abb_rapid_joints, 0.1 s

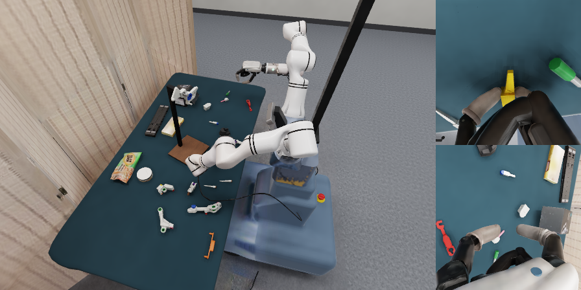R joints 11 -55 -17 -105 -91 102 -6, 283 -376 238, 48 30 -82, 85 9 53, 21, tips 14 95 117, 4 118 149, -8 77 94, -25 82 78, -43 76 77. L joints -73 -104 15 -33 139 71 -23, 289 34 9, -33 11 -94, -32 -95 0, 15, tips 17 96 113, 44 111 139, 34 76 79, 51 74 70, 61 81 51. Camera 133 785 1053, 15 -63 -76, -97 -24 0
T_ROB_R: MoveAbsJ [11.0,-54.6,-16.8,-105.3,-91.4,101.6,-5.8], vmax, fine, tool0;
T_ROB_R: g_MoveTo 21.2;
T_ROB_R: Set_thumb [14.1,95.5,117.0];
T_ROB_R: Set_index [4.5,118.2,149.4];
T_ROB_R: Set_middle [-8.0,77.4,93.8];
T_ROB_R: Set_ring [-24.7,81.6,77.5];
T_ROB_R: Set_little [-43.2,75.6,77.0];
T_ROB_L: MoveAbsJ [-73.3,-104.4,15.4,-33.1,138.7,71.3,-23.5], vmax, fine, tool0;
T_ROB_L: g_MoveTo 14.9;
T_ROB_L: Set_thumb [16.9,96.5,113.0];
T_ROB_L: Set_index [43.7,111.1,139.1];
T_ROB_L: Set_middle [34.2,75.6,78.7];
T_ROB_L: Set_ring [50.9,74.4,69.8];
T_ROB_L: Set_little [60.8,80.5,51.3];

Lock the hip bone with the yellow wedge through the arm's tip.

T_ROB_R: g_MoveTo 29.0;
T_ROB_R: Set_thumb [14.2,95.8,116.2];
T_ROB_L: MoveAbsJ [-76.1,-97.2,14.5,-44.0,137.8,68.2,-21.8], vmax, fine, tool0;
T_ROB_L: g_MoveTo 0.0;
